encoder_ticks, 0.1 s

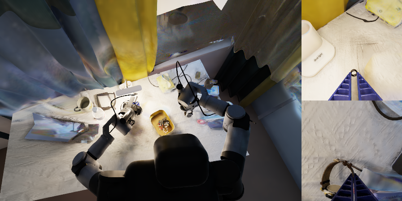R joints -73 -44 74 -76 -70 81 -56, 423 -230 55, 6 -19 -98, 29 -93 20, 4. L joints -28 40 -37 -97 24 41 65, 498 117 62, 68 -35 -64, -46 -89 0, 12. Camera 26 57 1308, 36 -2 -93, -9 -100 -1
1218,1542,2893,1187,1256,2972,1413,4,1729,2504,1622,940,2319,2519,2789,12

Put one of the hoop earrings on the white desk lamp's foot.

1218,1542,2893,1187,1256,2972,1413,0,1775,2442,1679,964,2222,2503,2716,0
